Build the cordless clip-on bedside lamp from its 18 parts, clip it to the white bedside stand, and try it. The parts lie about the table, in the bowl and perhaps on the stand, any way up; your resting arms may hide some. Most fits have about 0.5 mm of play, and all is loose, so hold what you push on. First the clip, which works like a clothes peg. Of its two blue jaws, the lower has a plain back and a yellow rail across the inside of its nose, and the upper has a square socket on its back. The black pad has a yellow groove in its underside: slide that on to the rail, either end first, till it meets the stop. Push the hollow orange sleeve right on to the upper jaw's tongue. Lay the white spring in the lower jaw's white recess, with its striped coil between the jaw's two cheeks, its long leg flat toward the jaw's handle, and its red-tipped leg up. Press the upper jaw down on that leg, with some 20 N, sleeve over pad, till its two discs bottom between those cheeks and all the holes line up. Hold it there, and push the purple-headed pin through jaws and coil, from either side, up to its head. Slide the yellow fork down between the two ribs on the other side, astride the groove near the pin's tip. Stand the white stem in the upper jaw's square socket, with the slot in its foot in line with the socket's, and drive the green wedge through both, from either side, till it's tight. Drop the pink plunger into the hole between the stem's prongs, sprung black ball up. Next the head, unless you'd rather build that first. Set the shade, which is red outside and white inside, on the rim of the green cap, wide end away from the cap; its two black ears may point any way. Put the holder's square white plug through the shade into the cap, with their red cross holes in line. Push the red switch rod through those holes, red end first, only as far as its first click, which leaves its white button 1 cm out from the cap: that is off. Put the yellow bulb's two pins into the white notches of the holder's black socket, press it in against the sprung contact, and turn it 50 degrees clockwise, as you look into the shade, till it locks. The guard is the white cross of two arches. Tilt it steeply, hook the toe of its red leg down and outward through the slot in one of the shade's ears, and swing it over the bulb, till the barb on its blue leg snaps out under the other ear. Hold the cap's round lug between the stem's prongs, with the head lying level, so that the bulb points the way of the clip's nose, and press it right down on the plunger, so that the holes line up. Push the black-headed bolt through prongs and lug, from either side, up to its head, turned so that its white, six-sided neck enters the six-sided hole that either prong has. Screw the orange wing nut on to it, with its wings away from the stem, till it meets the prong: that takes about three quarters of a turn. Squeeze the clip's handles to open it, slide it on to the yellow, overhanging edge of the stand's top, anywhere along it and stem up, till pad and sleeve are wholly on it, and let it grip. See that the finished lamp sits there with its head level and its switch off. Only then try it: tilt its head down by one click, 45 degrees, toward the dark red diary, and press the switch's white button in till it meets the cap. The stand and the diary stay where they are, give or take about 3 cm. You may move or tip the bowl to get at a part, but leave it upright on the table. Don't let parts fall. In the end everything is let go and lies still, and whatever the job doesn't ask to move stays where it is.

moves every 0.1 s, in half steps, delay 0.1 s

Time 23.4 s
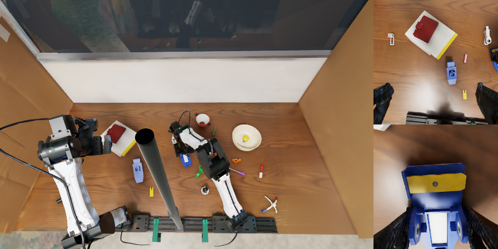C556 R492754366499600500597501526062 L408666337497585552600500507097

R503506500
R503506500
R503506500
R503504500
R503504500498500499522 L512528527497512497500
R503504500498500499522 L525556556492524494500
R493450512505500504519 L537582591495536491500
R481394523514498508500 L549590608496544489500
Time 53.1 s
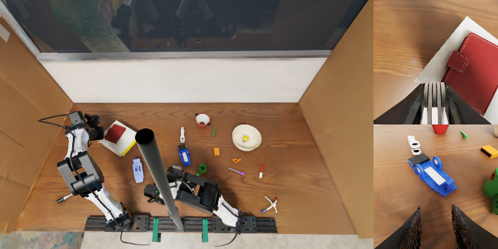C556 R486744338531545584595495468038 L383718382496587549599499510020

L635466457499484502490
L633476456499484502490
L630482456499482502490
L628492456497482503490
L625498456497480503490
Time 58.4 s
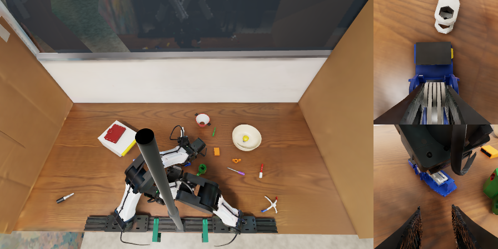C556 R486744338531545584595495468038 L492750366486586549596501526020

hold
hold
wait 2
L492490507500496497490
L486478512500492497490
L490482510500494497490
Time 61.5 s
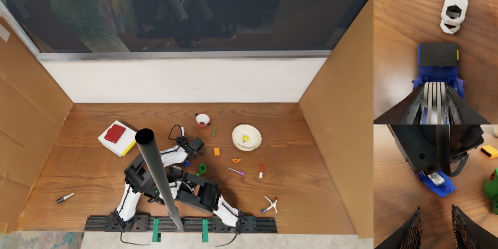C556 R486744338531545584595495468038 L490751367485587548596502527020

L507498501
L504498498
hold
hold
hold
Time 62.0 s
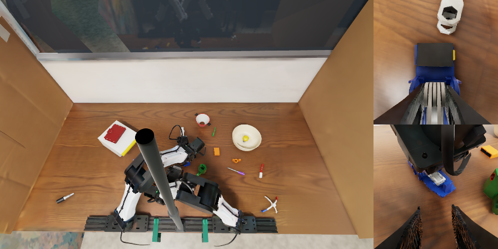C556 R486744338531545584595495468038 L491750367486586549596501527020

L499502502
L497508500
L494510501
L494512501
L494510501
L493510499
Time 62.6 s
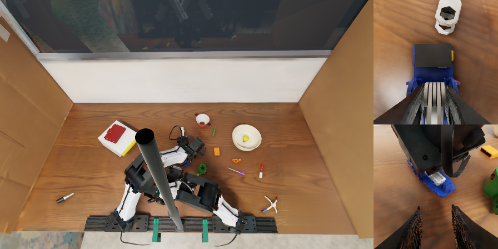C556 R486744338531545584595495468038 L491751367487586550597499526020

L493510499
L493510499
L493510499
L493510499
L493510499
L494510498
L495510496
L493488499498498499490
L489466501497496495490
L492466501497496495490
L495466503499496494490
L502464510502496491490
L502464510502496491490
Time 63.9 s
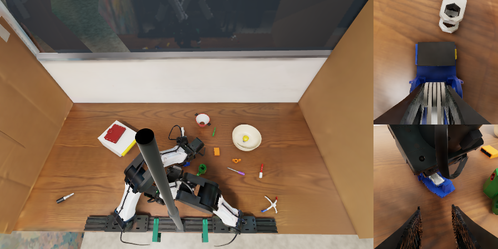C556 R486744338531545584595495468038 L490751366486587548597501526020

L502464510502496491490
L502464510503496493490
L508464512505498491490
L511468512506498492490
L510476510505500494490
L505488507
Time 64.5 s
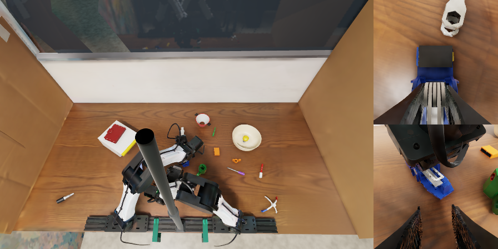C556 R486744338531545584595495468038 L490747367488587548596499527020

hold
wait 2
L501506498
L504510495502504501490
L502514494
L500522490501504506490
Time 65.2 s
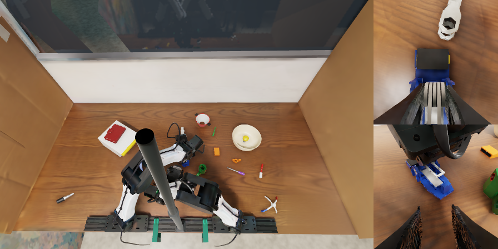C556 R486744338531545584595495468038 L491746368489586549596497527020

L494528485499506507490
L491530485498506509490
L488532483497504510490
L490528484497504510490
L488528486497504510490
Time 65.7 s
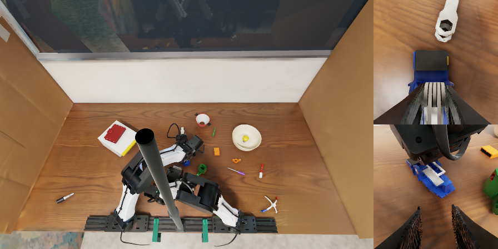C556 R486744338531545584595495468038 L491747368490586550596496527020

L488528486497504510490
L488528486497504510490
L488528486497504510490
L491524485497504507490
L496518489498502506490
L499516492
L501512496
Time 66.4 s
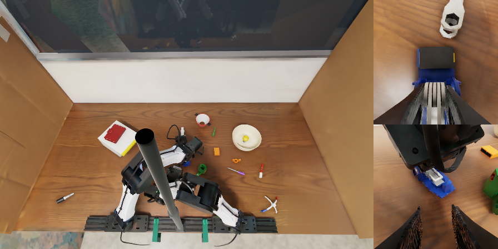C556 R486744338531545584595495468038 L489749367488586550597499526020

L500510497
L498504499
hold
hold
L497488503498496499490
L495478506495492496490
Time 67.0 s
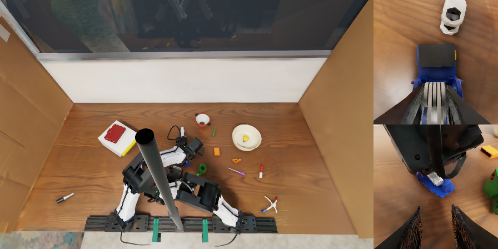C556 R486744338531545584595495468038 L489750366487586549597500525020

L499482507498494496490
L511486512502496494490
L515494510503500493490
L515498510504500495490
L512500507
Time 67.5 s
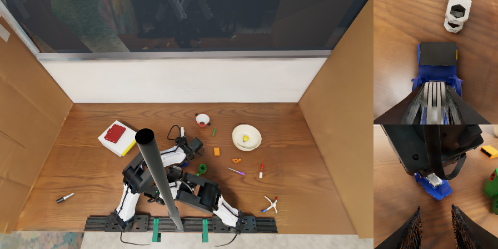C556 R486744338531545584595495468038 L489750366486587548597501526020

L507502503
L508496506
L508492506
L508492506
L508492506
L508492506
L508492506
L508494506
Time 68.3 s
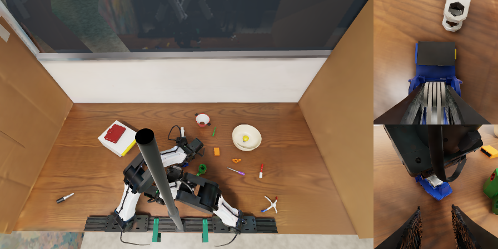C556 R486744338531545584595495468038 L489751366486587548597502526020

L505496504
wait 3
L493488502500498497490
L485478503498498496490
L489484501
L494490498500502497490
L497494497
L498500496500504500490
L497500495
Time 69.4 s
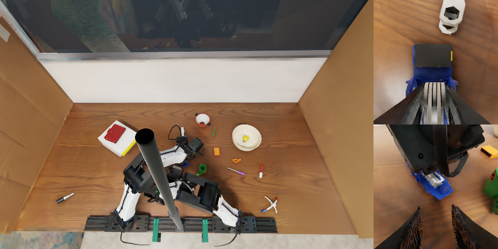C556 R486744338531545584595495468038 L490750367487586549597500526020

L491500495
L489502494
L489502494
L489502494
L489502494
L489502494
L493498497
L497494497
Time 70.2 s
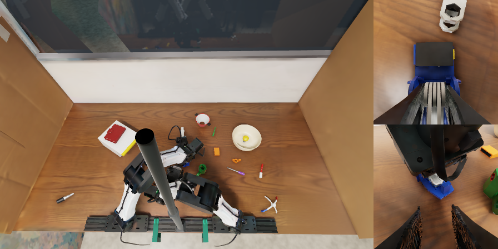C556 R486744338531545584595495468038 L490751366486586548597501525020

L498494499
L498494499
L500494500
L503494500
L503494500
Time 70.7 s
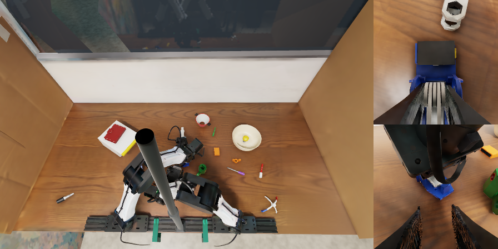C556 R486744338531545584595495468038 L489751366487587548597501524020

L502496501
L500496503
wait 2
L496488505500496497490
L491476508499492494490
L494482508501494496490
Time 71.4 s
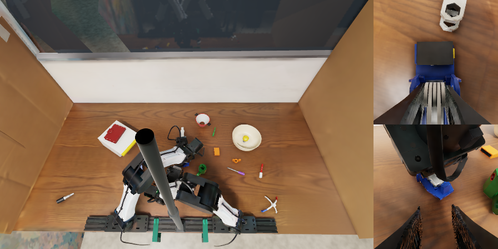C556 R486744338531545584595495468038 L489750365487587548597501524020

L498492509503496497490
L502506504
L503514503502500501490
L503514503
L498516499
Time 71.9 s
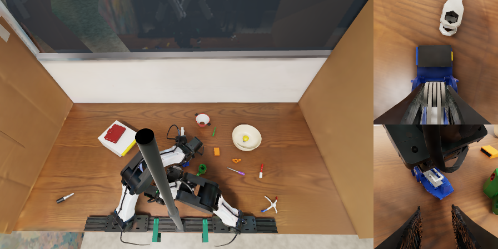C556 R486744338531545584595495468038 L490748366489586549597498525020

L496516499
L496516499
L494516501
L494516501
L496516499
L496516499
L496516499
L496512499
L497504500
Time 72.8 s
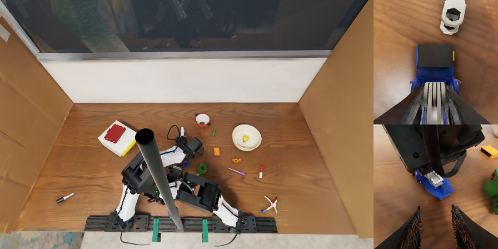C556 R486744338531545584595495468038 L489750366488587549597500525020

hold
hold
hold
L500506500
L501510498
L500514497
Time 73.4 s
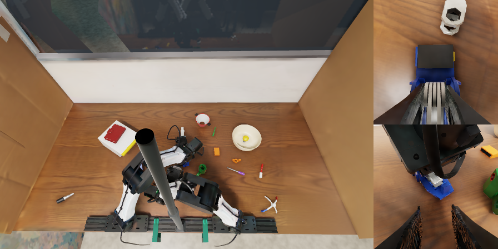C556 R486744338531545584595495468038 L489750367488586549597500525020

L498516496
L500510497
L498510496
L499510494
L499510494
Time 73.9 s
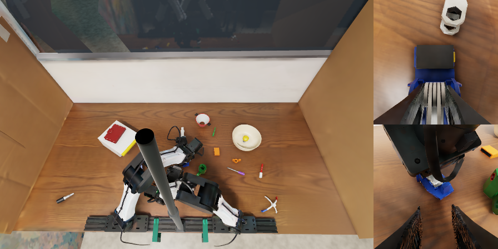C556 R486744338531545584595495468038 L489751367487586550597499526020

L499510494
L499510494
L499508494
L499510494
L499508494
L499508494
L499508494
L499508494
L499508494
L496486499497498497490
L492464504498494496490
L493464505498494496490
L501464506501496493490
L505464509503498493490
L505464509503498493490
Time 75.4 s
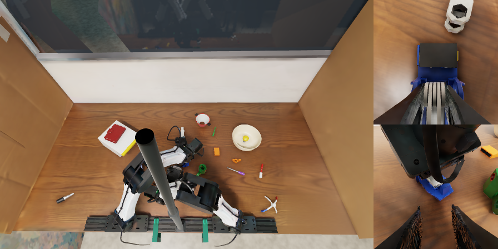C556 R486744338531545584595495468038 L488751366485586548596501527020

L505464509503500493490
L507464511503500493490
L507464511503500493490
L509464515506498492490
L507468516508498493490
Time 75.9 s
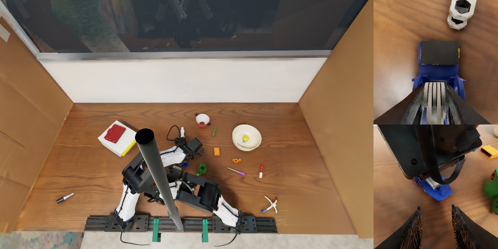C556 R486744338531545584595495468038 L488750365486588546596501527020

L507474516507498495490
L502486510
L501494506
hold
hold
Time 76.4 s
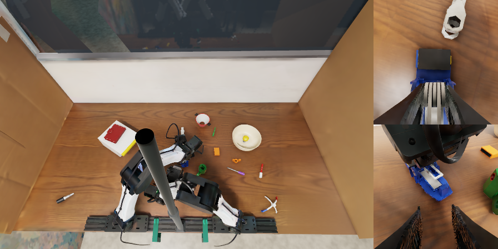C556 R486744338531545584595495468038 L489747367488587548596498528020

L500506497502502501490
L501510496502504504490
L501514493502506504490
L499520489502508507490
L494528485501508508490
L490530484500508510490
L490526484498506509490
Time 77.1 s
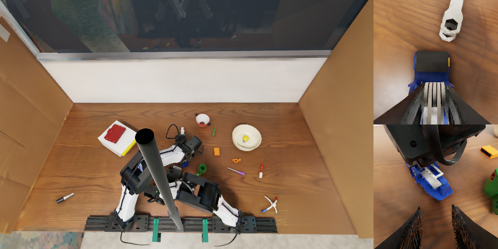C556 R486744338531545584595495468038 L489747368489586550596496527020

L491522485498506509490
L493520484498506509490
L494520485498506509490
L494520485498506509490
L497516488498504506490
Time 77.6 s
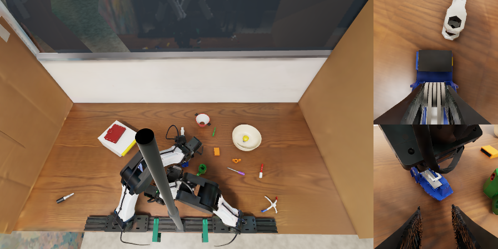C556 R486744338531545584595495468038 L488749367488585550597499526020

L499512492
L499510494
L500508497
L500506497
L500506497
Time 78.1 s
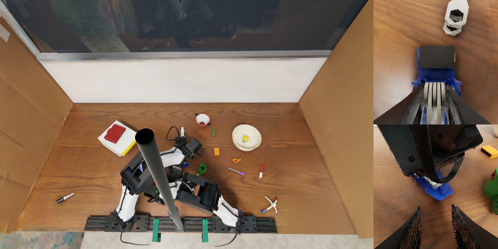C556 R486744338531545584595495468038 L488749366487585550597500525020

L498506499
L498506499
L498506499
L498506499
L498506499
L498506499
L498504499
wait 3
L499504502
L497508503
L497512503498498499490
L497512503
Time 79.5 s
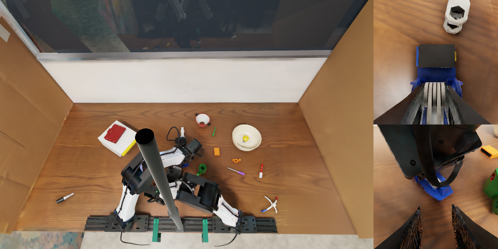C556 R486744338531545584595495468038 L488751366487586550597500525020

L497510503
L497510503
L496508502
L496508502
L496508502
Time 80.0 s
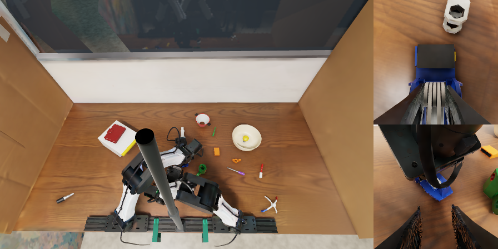C556 R486744338531545584595495468038 L488751366487585550597500525020

L497508500
L497506500
L498506499
L498506499
L500506497
L497484500497498497490
L496462502497494495490
L497464503497494495490
L504462511501496493490
L507462513505498491490
L507462516506498492490
L504464514505498494490
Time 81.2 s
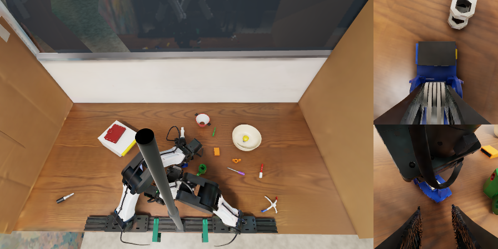C556 R486744338531545584595495468038 L487751365486587547597502526020

L504464514505498494490
L507464513505498494490
L507466513506498492490
L510470510507500495490
L505482507
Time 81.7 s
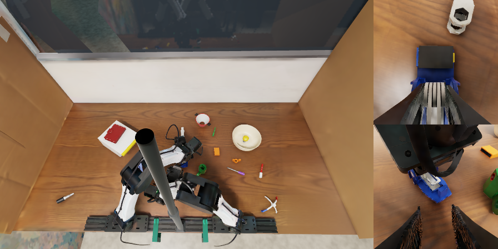C556 R486744338531545584595495468038 L488747366487587548596499527020

L503494503
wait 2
L501506496
L502512494500502503490
L503514493
L500520490502504504490
L499526489501504506490
L493532484499504507490
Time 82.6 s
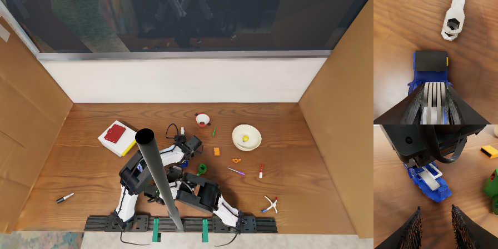C556 R486744338531545584595495468038 L489746367489586550596497527020

L491530482498504509490
L492528481498504509490
L495526483498504509490
L495526483497504507490
L495524483497504507490
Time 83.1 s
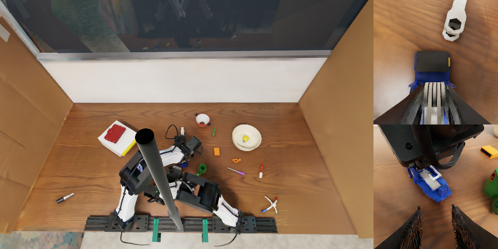C556 R486744338531545584595495468038 L488747367488586550596497527020

L495524483497504507490
L496522486497504507490
L498518490498502506490
L497516495
L495514496
